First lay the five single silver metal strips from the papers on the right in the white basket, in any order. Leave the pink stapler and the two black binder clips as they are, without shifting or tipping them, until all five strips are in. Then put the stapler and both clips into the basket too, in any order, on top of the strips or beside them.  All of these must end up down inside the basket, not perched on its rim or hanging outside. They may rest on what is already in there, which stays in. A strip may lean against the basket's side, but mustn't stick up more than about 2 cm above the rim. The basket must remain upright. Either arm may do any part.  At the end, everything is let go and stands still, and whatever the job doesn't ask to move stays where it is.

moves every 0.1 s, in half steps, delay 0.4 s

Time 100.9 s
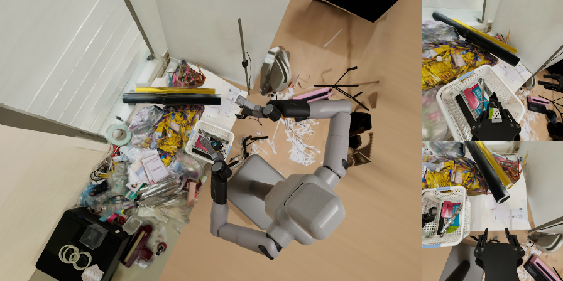C582 R538809338449582526546501589049e651749321 L506815294491578562586474545025e508790178

L500496503
hold
hold
hold
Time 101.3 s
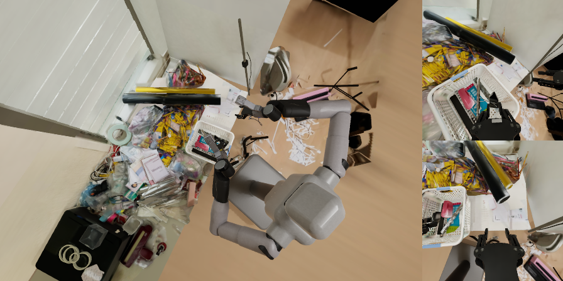C582 R538809338449582526546501589049e651749321 L508814294491578562586475544025e508789179

L500510506e501502499
L496544516501498499490e508508500
L495586523500496497490e517516499
L497618521e523522502
L503624517e524522501
L506612508497504500490e521518501
L509576503e514512499
L506534497e507506498
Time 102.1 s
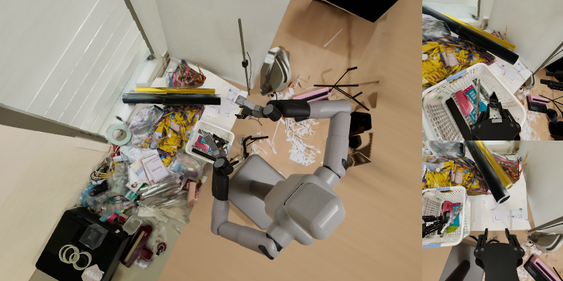C582 R538809338449582526546501589049e651749321 L506828299491577563586474545025e510791179

L503508500
hold
hold
hold
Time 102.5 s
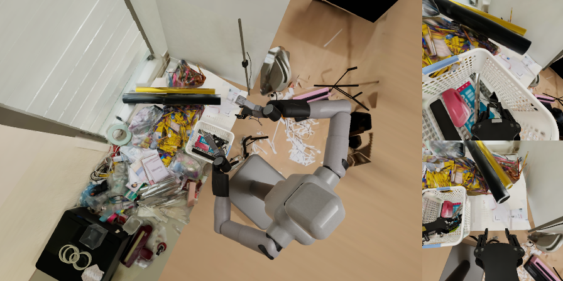C582 R538809338449582526546501589049e651749321 L507844300492578562586475544025e513794180

hold
L500500500500500500516
L500500500500500500516
L500500500500500500513
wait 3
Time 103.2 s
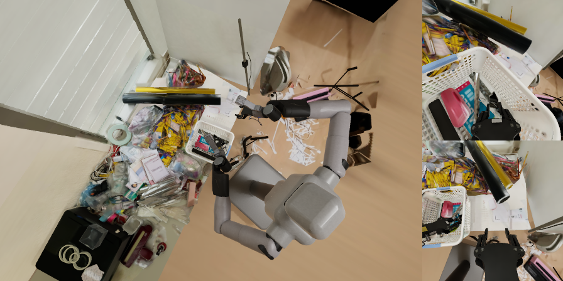C582 R538809338449582526546501589049e651749321 L507844300492578562586475543037e513794180

hold
L504468484500502500500
L506438470499504501500
L502430469500514506500
L502442474502522507500
L498450476502528510500
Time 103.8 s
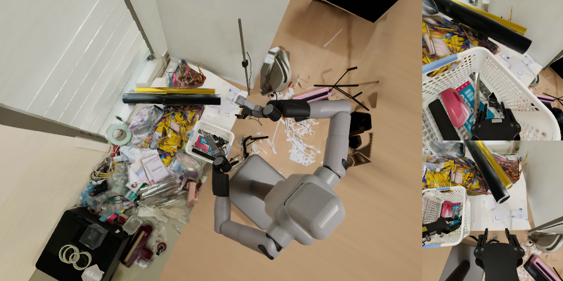C582 R538809338449582526546501589049e651749321 L508842299492578562587474543039e512793178

L499456477502532513500
L496460477501532514500e447438472
L498460476502532513500e444428472
L493458475503534514500
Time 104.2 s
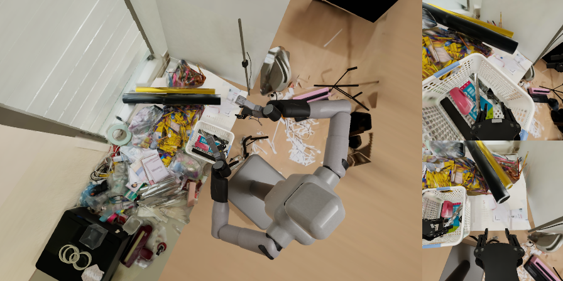C582 R538809338449582526546501589049e651749321 L509831294497578563592477532039e508790174

L495460476503534514500
L496460477502532513500
L498460476503532511500
L498460476506532511500e471428473
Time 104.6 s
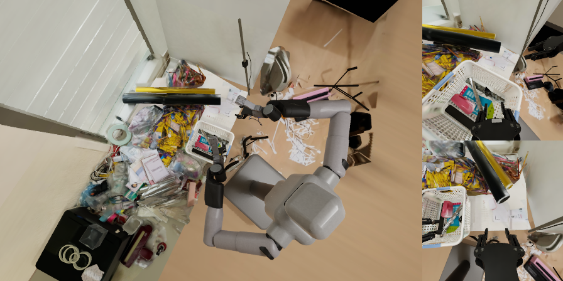C582 R538809338449582526546501589049e651749321 L510823290507577564598484508039e499779168

L496462477506532511500e476430473
L495462476506532511500
L496460477507530510500
L495476485504516507500
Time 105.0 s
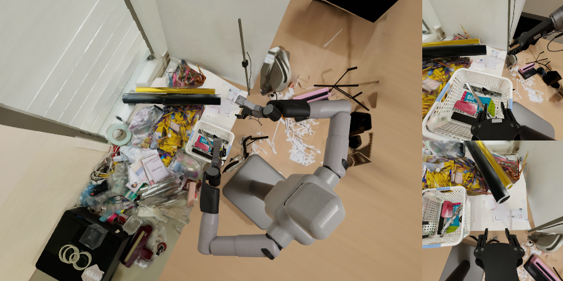C582 R538809338449582526546501589049e651749321 L511815285517576563598492483039e494768163

L494490495
hold
hold
hold
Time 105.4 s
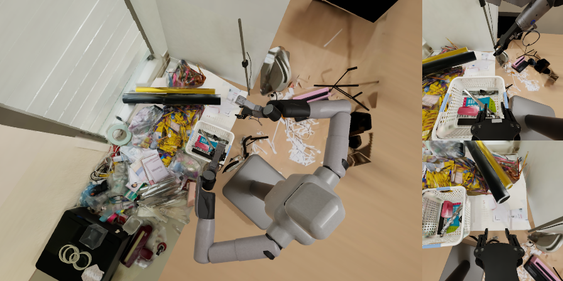C582 R538809338449582526546501589049e651749321 L510808280526574562592500462039e490758159

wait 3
L490504496500498500500e501496496
L461512483497490500500e501488482
L419522463496478502500e503476462
L375528441496464504500e508464442
L340532414495452506500e516458424
L313532381493442507500e527454413
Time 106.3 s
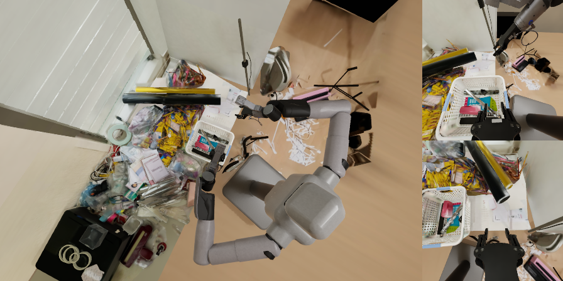C582 R538809338449582526546501589049e651749321 L508808279525575562593500463039e491755155

L296530346495432506500e539452405
L291526308497424506500e553454399
L298522271499416507500e568462397
L321520238500410506500e580472399
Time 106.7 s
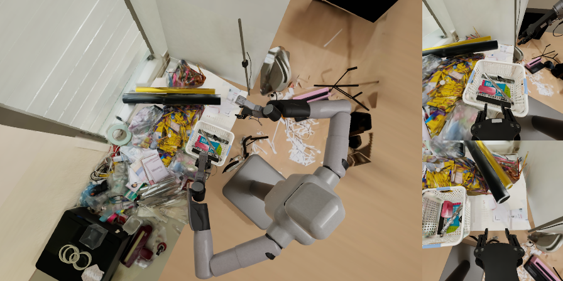C582 R538809338449582526546501589049e651749321 L478814263502577564600502494039e494748142

L356524214503408503500e589480408
L400534199503408500500e595490419
L442540204504410498500e598504430
L483542230506418497500e593512444
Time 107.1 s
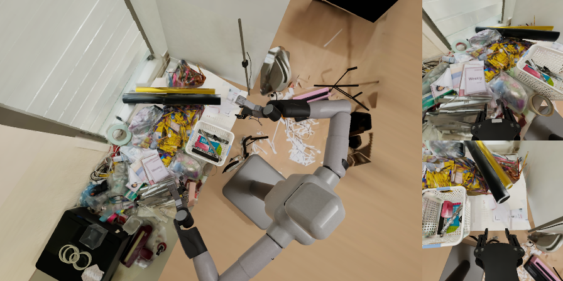C582 R538809338449582526546501589049e651749321 L442818226468576556590506544039e504741125

L515548263504428496500e583514457
L534546308504440496500e570514469
L539540361504456496500e554514480
L527526418501474496500e532510489
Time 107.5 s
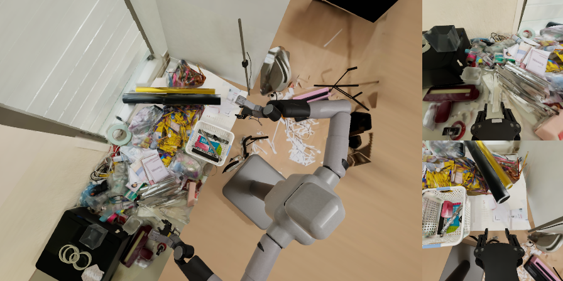C582 R538809338449582526546501589049e651749321 L424825167439575527545503589039e523739109

L510510468501488499500e511504497
L501500496
hold
hold
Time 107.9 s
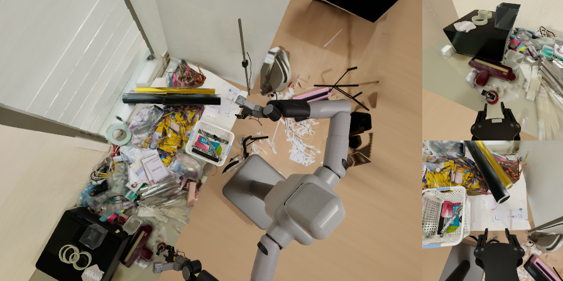C582 R538809338449582526546501589049e651749321 L430834130436577504506500600039e536742103

hold
hold
L493506496498514493508
L483512495498528487508
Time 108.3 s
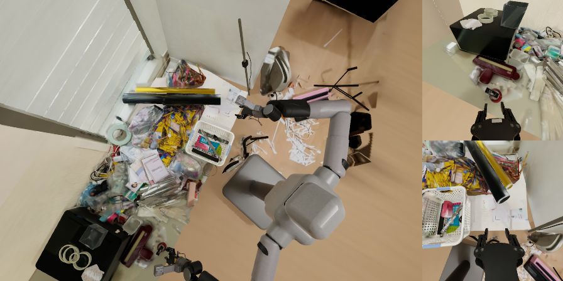C582 R538809338449582526546501589049e651749321 L430834130435576503505500600039e536742103

L473512488497532486511
L474514490495532485507
L474512490494532486511
L474512490492532488508
L474514490491530486515
L474514490491530486512
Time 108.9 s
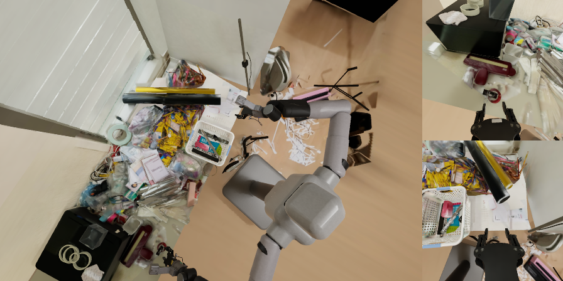C582 R538809338449582526546501589049e651749321 L427836130445582515525499597050e531740105

L477518492493526490507
L480524492493518493500
L488520495494512495500
L492520500497506497500
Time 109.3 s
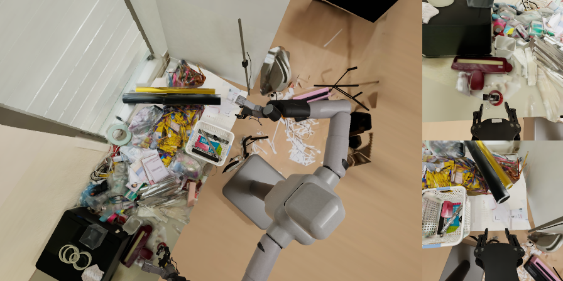C582 R538809338449582526546501589049e651749321 L422839129460588524550499587069e520739111

L493526502
L494530503
L497520500
L500510497496500499460
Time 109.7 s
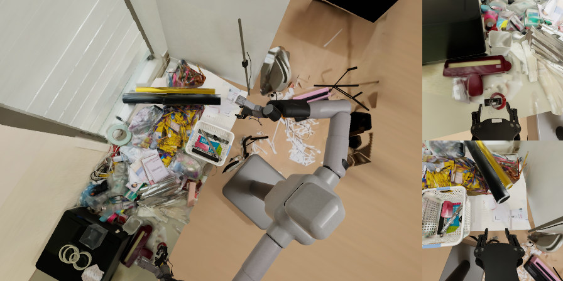C582 R538809338449582526546501589049e651749321 L419843129465590525557499582070e512740117

L500502497499500499460
L501500501500502500460
L500500500500500500460
L500500500500500500460
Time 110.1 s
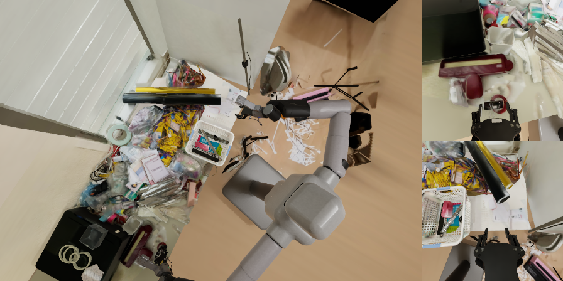C582 R538809338449582526546501589049e651749321 L418847129465590525558500582064e508740120

L500500500500500500460
L501478499
L504456498
L503432517506498508490
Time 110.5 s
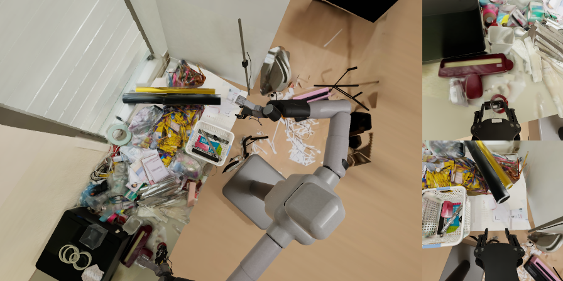C582 R538809338449582526546501589049e651749321 L418847129465591525558500582056e508740120

L505422532512498514490
L510412548518496519490
L513406553516496523490
L518404560516496523490
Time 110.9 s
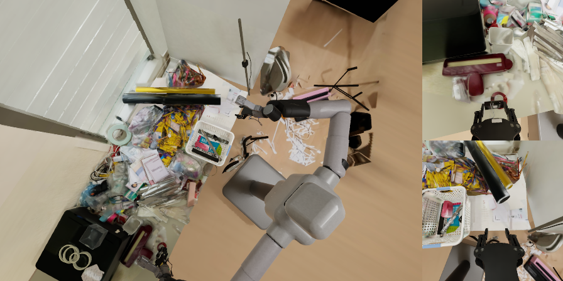C582 R538809338449582526546501589049e651749321 L420842129466591524558501582056e513740116

L518404560516496523490
L511442538512498514490e539490484
L505480513504500504490e510486495
L503502497
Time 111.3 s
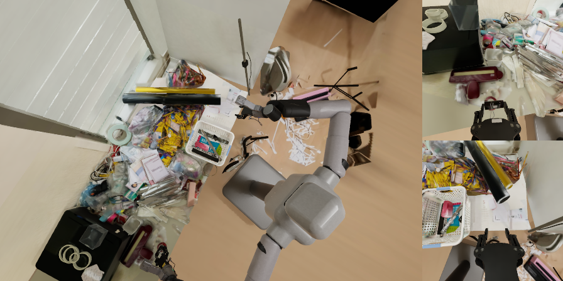C582 R538809338449582526546501589049e651749321 L423823139451581531555501584056e529740106

hold
hold
hold
L497498509499504501490e496500502
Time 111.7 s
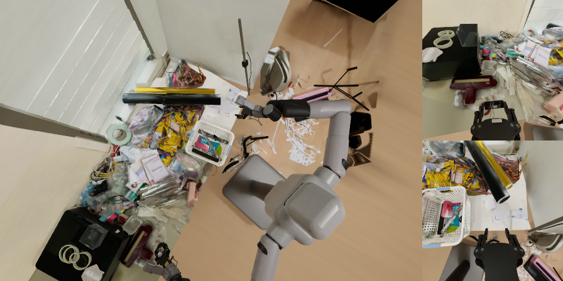C582 R538809338449582526546501589049e651749321 L424815143446577535554500584056e535739103

L491494536499512501490e482498508
L486490574499524501490e462498514
L480488610497534503490e444498525
L484488641494544503490e429498535
L494488671494552503490e418500547
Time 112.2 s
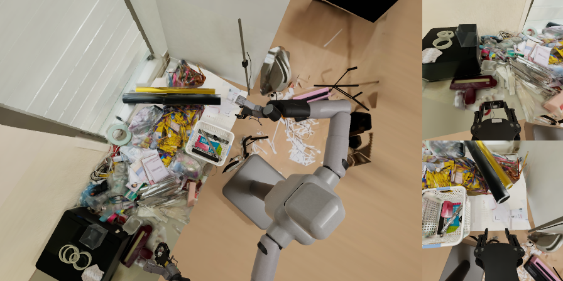C582 R538809338449582526546501589049e651749321 L424815146447577536557500582056e533739104

L509488696493558502490e410502558
L530494711493564502490e408504573
L553498722493570502490e407508586
L578504722493572499490e410512600
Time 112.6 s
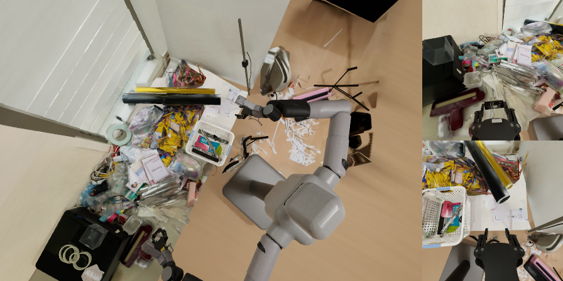C582 R538809338449582526546501589049e651749321 L421813173459577548579504561056e520739111

L599502720493572499490e418516612
L618504711493572499490e428520619
L637508696491570497490e441524625
L649510674491568497490e454526626
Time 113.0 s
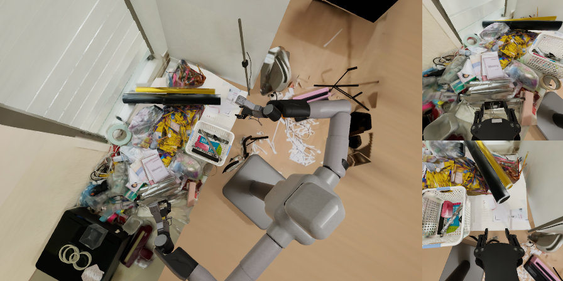C582 R538809338449582526546501589049e651749321 L432813217485581557598507516056e503740127

L657506654494564497490e469526624
L656504632494558497490e480526618
L651502608494554497490e493524611
L638502587494548497490e501524599
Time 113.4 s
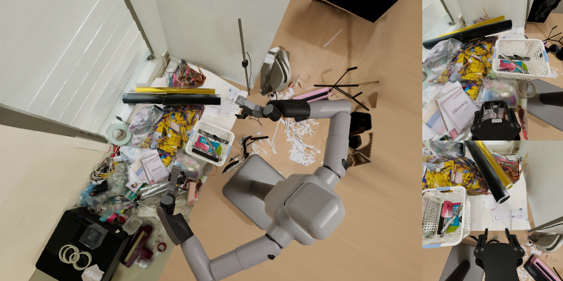C582 R538809338449582526546501589049e651749321 L459814256514584552594505465056e491744151

L620500568496540499490e506520585
L600498552497530497490e508516568
L572498534499522499490e509512549
L540500518499514499490e507508528
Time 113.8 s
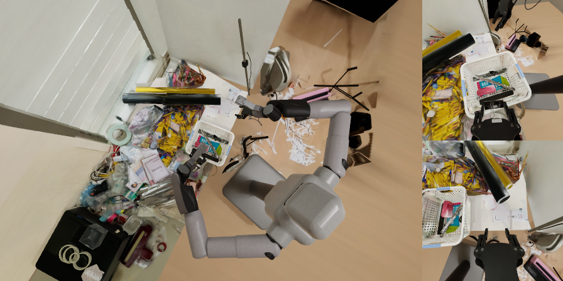C582 R538809338449582526546501589049e651749321 L489815278533586538573502432056e488749173

L516500506e503504511
hold
hold
hold
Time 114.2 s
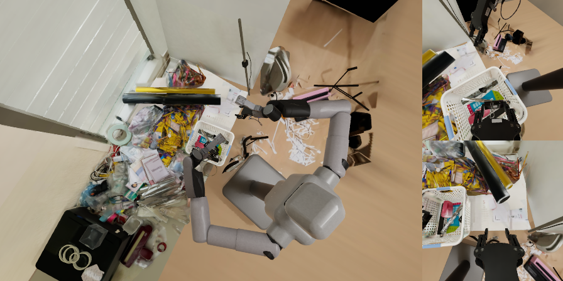C582 R538809338449582526546501589049e651749321 L505815285540587530560500420056e489752184

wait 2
L502560510e508526512
L515672519e528574534
L530708509e535588535
L529624492494500497490e522552518
L511530497
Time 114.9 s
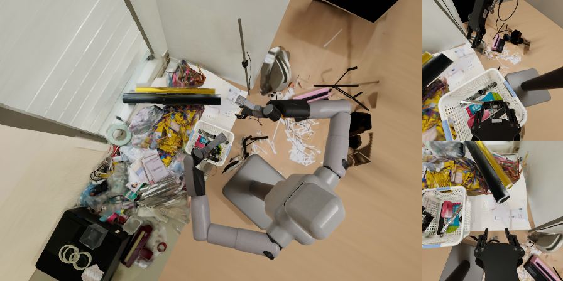C582 R538809338449582526546501589049e651749321 L504816287540586530560500420056e490754186

hold
hold
hold
hold
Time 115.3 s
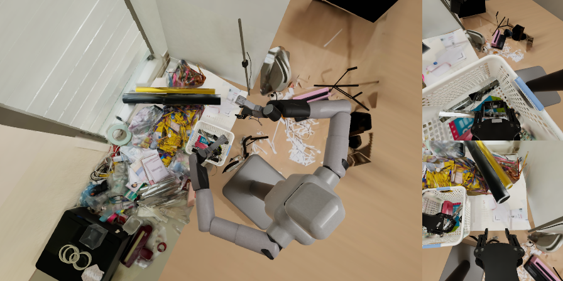C582 R538809338449582526546501589049e651749321 L508844288540587530560499420056e494765191

L497500500500498500515
L497500500500498500515
L500500500500500500513
hold
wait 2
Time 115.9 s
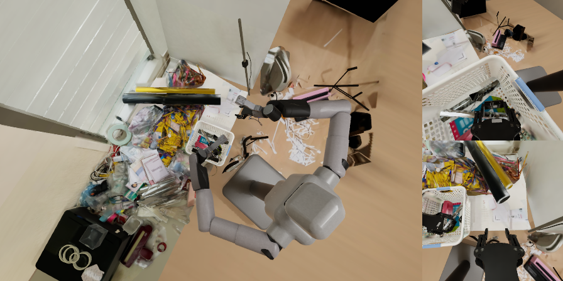C582 R538809338449582526546501589049e651749321 L508844288540587530560500420062e494765190

hold
L490460490501500499500
L478422482
L463398482505498494500
L464394480510500490500
L459392476512500487500
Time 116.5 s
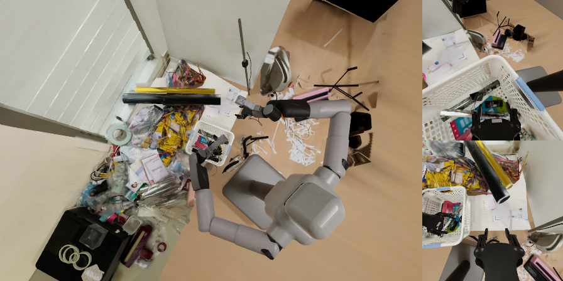C582 R538809338449582526546501589049e651749321 L508842287541586529560499420070e493763189

L459390476514498485500e483448457
L458390475512498487500e484444461
L455394472511500488500
L473436485508498494500
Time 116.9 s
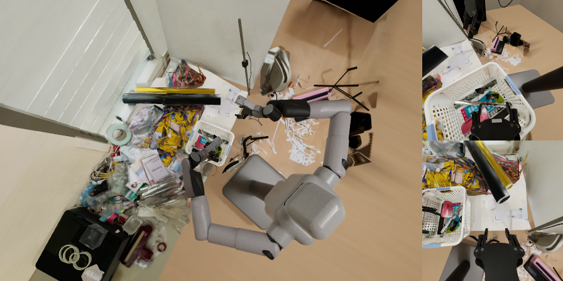C582 R538809338449582526546501589049e651749321 L502821283547581534560499420070e490756182

L484480496
hold
hold
hold
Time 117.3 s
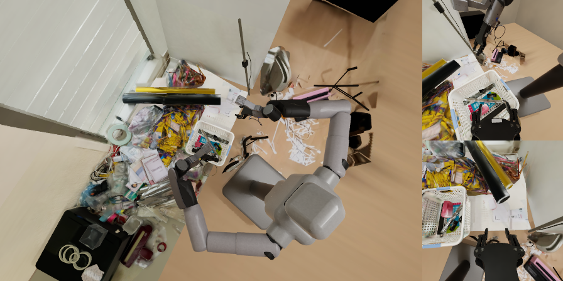C582 R538809338449582526546501589049e651749321 L496803279554574540560500420070e487749176

hold
hold
hold
hold
